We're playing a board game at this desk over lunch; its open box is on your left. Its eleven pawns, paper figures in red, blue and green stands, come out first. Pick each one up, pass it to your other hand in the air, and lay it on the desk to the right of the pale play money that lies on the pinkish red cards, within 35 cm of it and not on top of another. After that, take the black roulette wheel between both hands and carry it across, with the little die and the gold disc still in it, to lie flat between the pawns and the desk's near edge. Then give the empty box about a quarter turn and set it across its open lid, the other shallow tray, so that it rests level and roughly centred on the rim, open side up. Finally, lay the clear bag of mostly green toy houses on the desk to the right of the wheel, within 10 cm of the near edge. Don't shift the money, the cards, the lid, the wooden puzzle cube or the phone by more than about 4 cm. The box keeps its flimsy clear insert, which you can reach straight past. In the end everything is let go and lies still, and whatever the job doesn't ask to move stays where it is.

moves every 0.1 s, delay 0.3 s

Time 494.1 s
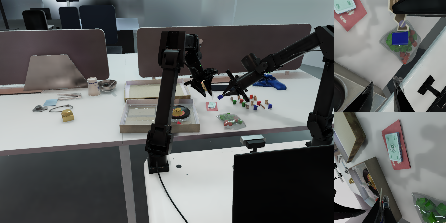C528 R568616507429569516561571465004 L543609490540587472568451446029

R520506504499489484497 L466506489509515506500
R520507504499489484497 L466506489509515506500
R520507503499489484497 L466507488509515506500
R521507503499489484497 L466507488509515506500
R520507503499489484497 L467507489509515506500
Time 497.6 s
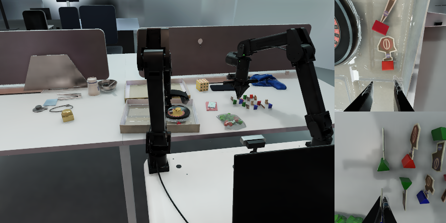C528 R590625519501600497599499515004 L497621468500600499508499400029

R500510500 L501513500496498499506
R500520500 L501526499492496499506
R500522501 L502528499490494499500
R499518502 L502522500491493498500
R499511502 L502513500495495498500
R499508501 L502508501498497499500
R499504501 L502504500
R500502501 L502502499
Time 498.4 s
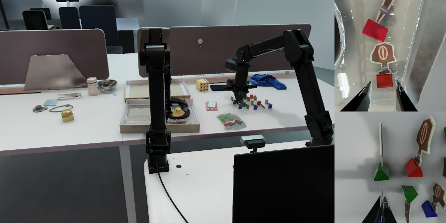C528 R590632518502600496599499515004 L497632467501599486514486402034

R500501501501500500521 L502500499500499499475
R500501501501500500521 L502500499500500499475
R500500501501500500515 L502500499500500499486
R499500500 L502500499500499499489
L502500499500499499489
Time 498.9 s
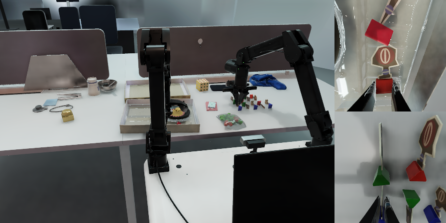C528 R590634518502600497599499515022 L497633468501599486515486402021

L501500499500500499489
hold
R500485500 L501486500
R500471500 L501472500
R499469499500503506500 L505465502498495499490
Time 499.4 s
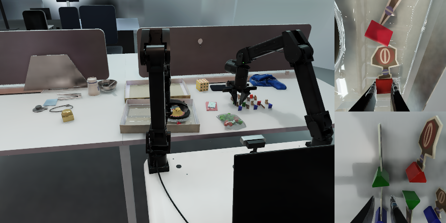C528 R590634519502600497599499515024 L497633468502599486515486402021

R498476497499506511500 L510468502495490498490
R495482494498508514500 L519475505493487497490
R493484493499509515500 L525482508492487497490
R490484492499509515500 L529487510492486497490
R488485491499509516500 L530489510493486497490
